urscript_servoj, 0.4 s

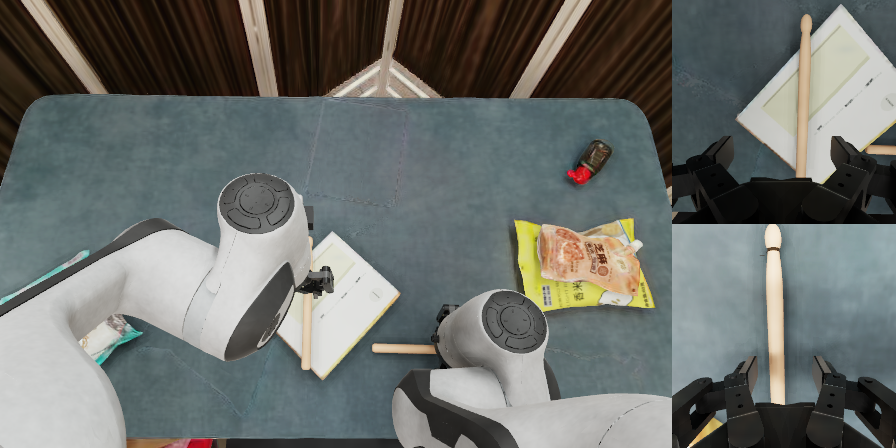R joints 19 -2 -10 -172 2 170 51, 308 -201 41, 0 2 -100, -100 -2 -1, 50. L joints -3 -8 -23 -151 -5 142 -70, 376 65 148, -2 1 -100, 5 -100 -1, 85. Camera 212 -16 858, 37 1 -93, 5 -100 1
servoj([0.3297, -0.0401, -0.1754, -2.9943, 0.0348, 2.9620, 0.8880]) # right
rq_move(105) # right
servoj([-0.0583, -0.1408, -0.4096, -2.6290, -0.0939, 2.4755, -1.2293]) # left
rq_move(1) # left

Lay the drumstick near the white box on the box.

servoj([0.3441, 0.0705, -0.1620, -2.9449, 0.1037, 3.0092, 0.8364]) # right
servoj([-0.0642, -0.4633, -0.2633, -2.8660, -0.1797, 2.4034, -0.9995]) # left
